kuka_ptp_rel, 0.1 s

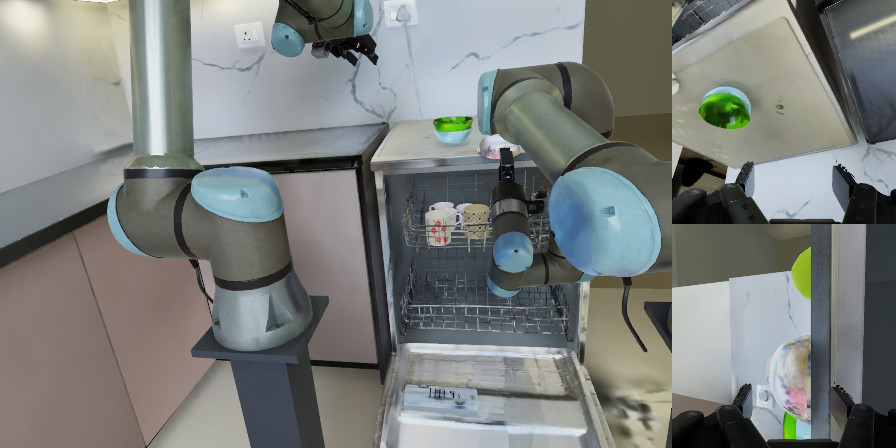R joints 102 -11 90 -285 -101 -94, 649 -82 -640, 91 0 41, 41 0 -91, 66. L joints 82 -72 93 -160 -106 14, 753 264 -365, 68 -36 -64, 47 88 0, 66. Camera -564 -4 -329, 90 28 -34, 25 -96 -12

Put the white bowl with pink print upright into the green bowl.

R: GRIP(64.4)
L: GRIP(66.0)
